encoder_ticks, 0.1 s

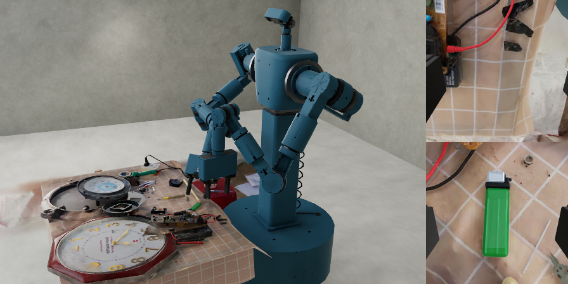R joints 153 -108 -7 71 36 -62 -124, 458 153 60, 41 40 -82, 71 -71 0, 71. L joints -120 -87 130 -118 -31 136 23, 425 305 131, 1 -1 -100, -99 -17 0, 72. Camera 945 1678 867, -32 -88 -34, -94 34 0
3783,814,1974,2854,2459,1342,637,71,684,1061,3525,701,1700,3591,2306,72

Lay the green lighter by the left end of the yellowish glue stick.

3780,814,1984,2854,2455,1337,629,72,684,1061,3525,701,1700,3591,2306,71
